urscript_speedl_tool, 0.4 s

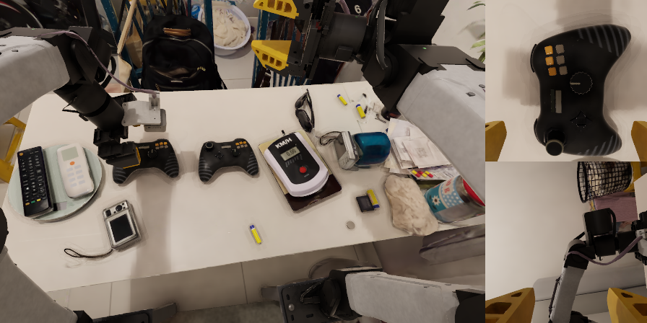R 44 212 327, -97 7 23, 4 99 -14, 50. L -201 477 292, 22 97 6, 18 2 -98, 89. Camera 578, 7 88 46, 100 -8 0

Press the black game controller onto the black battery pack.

speedl(in_tool([0.000, 0.000, 0.000, 0.00, 0.00, 0.00]), a=5) # right
rq_move(119) # right
speedl(in_tool([-0.002, 0.001, 0.005, -0.02, 0.00, -0.01]), a=5) # left
rq_move(11) # left
